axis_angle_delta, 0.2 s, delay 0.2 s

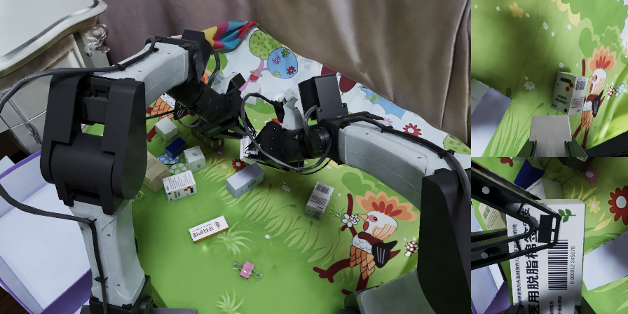R 306 -5 137, 29 69 -66, 12 -71 -69, 26. L 355 8 145, -2 -70 -71, -12 -70 70, 16. Camera -118 17 698, 60 2 -80, 4 -100 0

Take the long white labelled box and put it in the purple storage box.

right position: 0.0 0.0 0.0; gripper: 4.7
left position: 0.0 -0.1 0.0; rotation: -0.90 -0.44 0.02 0.1; gripper: 1.4
